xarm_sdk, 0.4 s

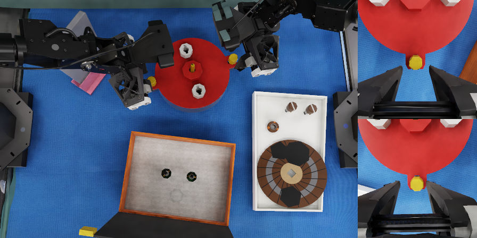R 149 -120 119, -10 36 -93, 96 27 0, 37. L 96 80 117, 9 -34 -94, -96 -28 1, 37. Camera -141 -7 792, 21 2 -98, 1 -100 -2
right.set_servo_cartesian([149.1, -119.7, 119.3, -179.8, -21.8, 105.8])
right.set_gripper_position(460)
left.set_servo_cartesian([96.1, 79.7, 116.9, 179.6, -20.7, -73.9])
left.set_gripper_position(462)

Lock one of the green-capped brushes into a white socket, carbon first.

right.set_servo_cartesian([105.6, -109.9, 156.6, -193.4, -38.1, 101.0])
right.set_gripper_position(473)
left.set_servo_cartesian([15.6, 62.9, 136.5, 176.9, -11.7, -59.9])
left.set_gripper_position(370)
